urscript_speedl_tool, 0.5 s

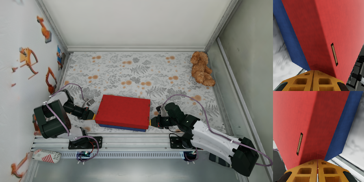R 87 857 272, -80 60 6, 61 79 4, 0. L -250 860 308, 77 61 -16, 58 -79 -20, 0. Camera 946, 0 87 50, 100 0 0

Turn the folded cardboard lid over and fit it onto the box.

speedl(in_tool([-0.014, 0.016, 0.013, -0.02, -0.03, 0.06]), a=5) # right
rq_move(255) # right
speedl(in_tool([-0.011, -0.013, 0.012, 0.00, -0.03, -0.03]), a=5) # left
rq_move(255) # left
